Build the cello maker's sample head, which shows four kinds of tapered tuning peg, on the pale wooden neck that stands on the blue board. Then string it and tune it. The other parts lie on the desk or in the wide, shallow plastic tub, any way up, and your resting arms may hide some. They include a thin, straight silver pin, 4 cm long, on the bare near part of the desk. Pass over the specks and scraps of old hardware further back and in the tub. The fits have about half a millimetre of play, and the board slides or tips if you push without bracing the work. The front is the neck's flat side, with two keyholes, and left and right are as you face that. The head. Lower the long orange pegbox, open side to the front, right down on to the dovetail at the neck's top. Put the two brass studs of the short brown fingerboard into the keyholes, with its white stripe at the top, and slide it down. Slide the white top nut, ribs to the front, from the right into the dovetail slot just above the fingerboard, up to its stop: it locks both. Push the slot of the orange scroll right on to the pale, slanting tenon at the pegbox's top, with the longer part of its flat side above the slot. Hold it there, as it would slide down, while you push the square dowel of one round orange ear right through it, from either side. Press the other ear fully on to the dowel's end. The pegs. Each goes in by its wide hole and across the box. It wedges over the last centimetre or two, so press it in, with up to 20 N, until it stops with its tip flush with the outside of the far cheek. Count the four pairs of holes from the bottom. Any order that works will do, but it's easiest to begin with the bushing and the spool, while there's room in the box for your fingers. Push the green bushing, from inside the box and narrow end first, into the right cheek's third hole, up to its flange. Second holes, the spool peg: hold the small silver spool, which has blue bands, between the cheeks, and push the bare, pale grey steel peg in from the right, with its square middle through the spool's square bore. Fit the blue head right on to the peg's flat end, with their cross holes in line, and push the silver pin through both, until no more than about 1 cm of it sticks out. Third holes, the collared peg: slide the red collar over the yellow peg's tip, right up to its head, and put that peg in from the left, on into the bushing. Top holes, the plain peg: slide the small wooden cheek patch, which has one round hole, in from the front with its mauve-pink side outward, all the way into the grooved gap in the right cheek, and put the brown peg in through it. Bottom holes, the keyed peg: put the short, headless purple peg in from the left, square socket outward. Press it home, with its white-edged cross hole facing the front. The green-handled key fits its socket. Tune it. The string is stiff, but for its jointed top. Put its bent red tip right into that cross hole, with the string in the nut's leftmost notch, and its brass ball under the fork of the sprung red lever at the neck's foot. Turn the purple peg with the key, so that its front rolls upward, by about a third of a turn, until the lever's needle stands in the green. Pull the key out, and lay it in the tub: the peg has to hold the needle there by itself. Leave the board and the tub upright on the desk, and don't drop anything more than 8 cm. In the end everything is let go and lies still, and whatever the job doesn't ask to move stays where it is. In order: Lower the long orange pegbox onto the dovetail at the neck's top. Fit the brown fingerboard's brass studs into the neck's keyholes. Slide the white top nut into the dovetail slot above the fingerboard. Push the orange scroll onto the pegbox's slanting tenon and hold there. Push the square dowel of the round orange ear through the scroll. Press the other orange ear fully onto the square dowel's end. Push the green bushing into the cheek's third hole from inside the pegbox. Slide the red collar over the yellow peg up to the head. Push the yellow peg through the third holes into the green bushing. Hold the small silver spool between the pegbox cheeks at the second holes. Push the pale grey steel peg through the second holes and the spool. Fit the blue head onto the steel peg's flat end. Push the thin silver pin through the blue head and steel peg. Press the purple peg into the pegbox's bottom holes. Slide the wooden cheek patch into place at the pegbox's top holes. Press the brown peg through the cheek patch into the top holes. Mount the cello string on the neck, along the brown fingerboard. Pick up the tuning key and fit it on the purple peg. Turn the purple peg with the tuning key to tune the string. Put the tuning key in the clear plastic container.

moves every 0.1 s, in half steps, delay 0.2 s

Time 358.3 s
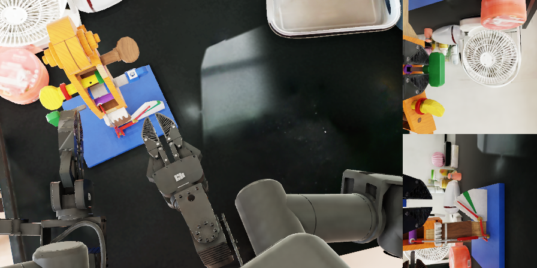C581 R478697287462544581409500458013e584690242 L444691289491500600500400500015e404629206

L513500506
L511500505
L508500502
hold
hold
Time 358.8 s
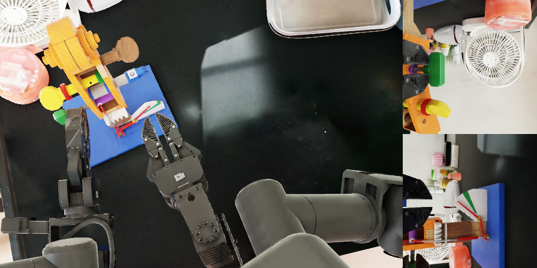C581 R478697287462544581409500458013e584690242 L447691290490501599500400501015e405631208

hold
L504500501
L508500502
L506500502
hold
hold
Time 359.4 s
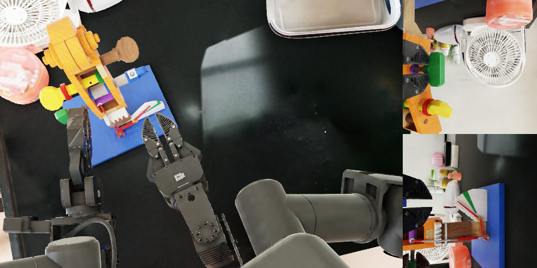C581 R478697287462544581409500458013e584690242 L448691290490500599500400500015e405632208

hold
L502500501500498500514
L502500501500498500512
L502500501501500498510
hold
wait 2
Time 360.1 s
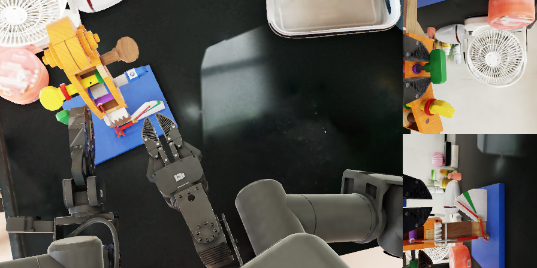C581 R478697287462544581409500458013e584690242 L448691290490500599499400500025e405633209

hold
L504500480
L508500461
L504510459493504489500
L493516469487508479500
L481510480487510475500
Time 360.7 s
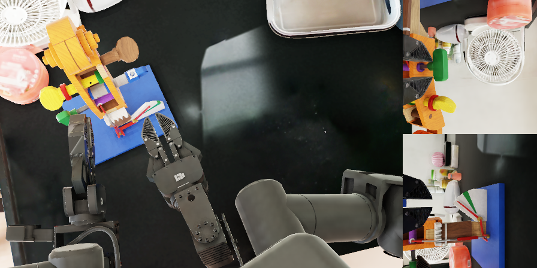C581 R478697287462544581409500458013e584690242 L449692285490502600497400502025e404631205

L478510483487512475500
L476508489485512473500
L475508492484512470500
L474504496486514471500
L474504496485514473500
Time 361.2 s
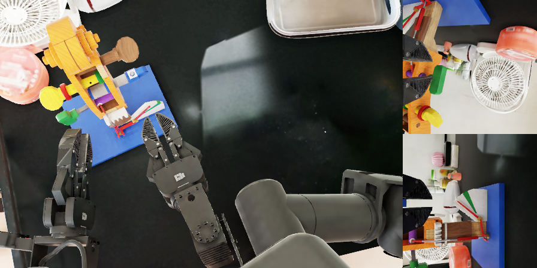C581 R478697287462544581409500458013e584690242 L447695281503516599474405516025e399619195

L474502496485514473500
L475500499485516473500e496486432
L475500501485516473500e497502434
L475498501486514471500
L479498502486514471500
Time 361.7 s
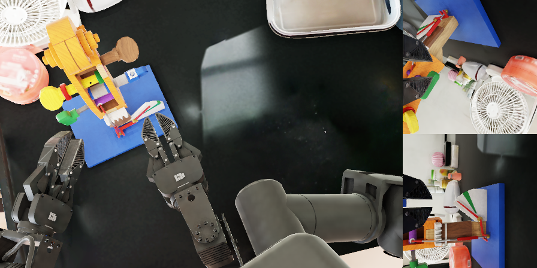C581 R478697287462544581409500458013e584690242 L443697280526528593452421537025e397611179

L479500502486516471500e499524477
L482500503485516473500e499532483
L480500502486514471500
L487498502486516471500
L487504500486518471500
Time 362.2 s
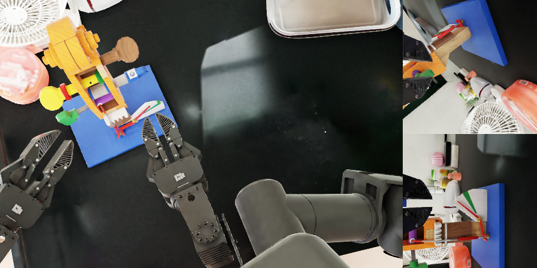C581 R478697287462544581409500458013e584690242 L440696280547530583439443555025e397615175

L491504501486520471500e500534540
L491506501485520473500e503540539
L491504503486518471500
L493504504486520471500
L495504503487520473500
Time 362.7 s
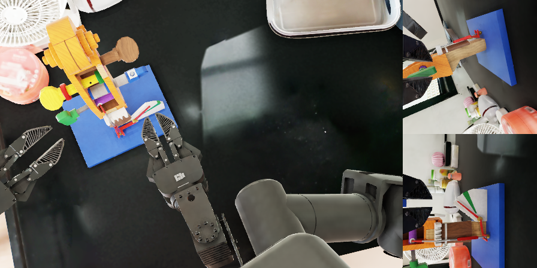C581 R478697287462544581409500458013e584690242 L437695281568523569438468572025e398622186

L497502503487520473500
L500500506490522472500
L501498511492522472500
L501502509495514484500
L501500509498512487500
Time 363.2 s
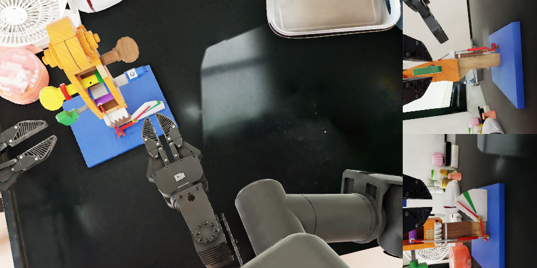C581 R478697287462544581409500458013e584690242 L436694282583512554447490584025e401632195

L500498508497516482500
L502498513497516482500
L501500509499508491500
L501502504
hold
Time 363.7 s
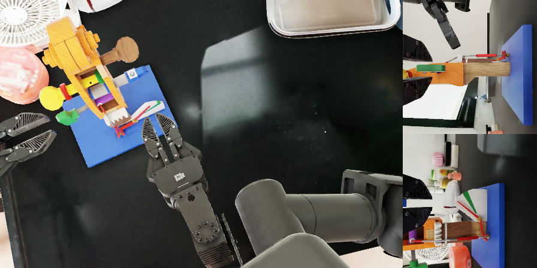C581 R478697287462544581409500458013e584690242 L436692284591500542458500591025e405641202

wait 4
L511502504501498498500
L521504506501496496500
L527504506502496494500
L524504505501496496500
L520504504501496496500
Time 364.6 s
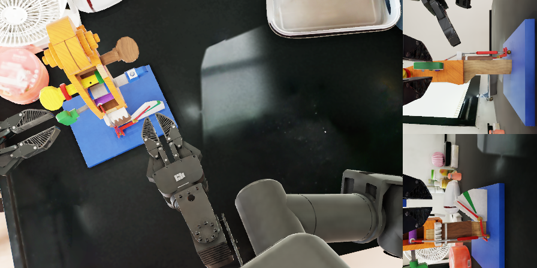C581 R478697287462544581409500458013e584690242 L439693286589498545455500589025e405642202

L513502500
L513504500
L514502502501498498500
L516502503501498496500e500512492
L516504501501498496500e501514490
